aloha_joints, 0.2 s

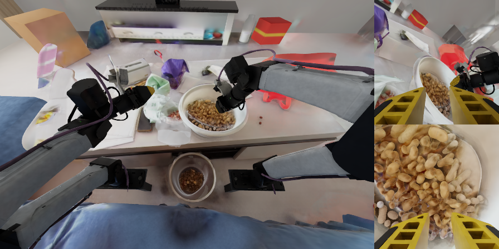R joints 22 83 61 -49 -2 -6, 290 -163 551, 30 15 -94, 48 -88 1, 25. L joints -9 45 23 15 38 -41, 268 141 672, 68 -72 -10, -46 -53 71, 27. Camera -81 -5 980, 55 1 -84, 1 -100 -1
[-0.150, 0.790, 0.403, 0.260, 0.659, -0.719, 0.29, 0.389, 1.440, 1.073, -0.864, -0.028, -0.109, 0.26]

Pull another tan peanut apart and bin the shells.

[-0.150, 0.790, 0.403, 0.260, 0.659, -0.719, 0.29, 0.363, 1.460, 0.992, -0.690, -0.047, -0.109, 0.28]
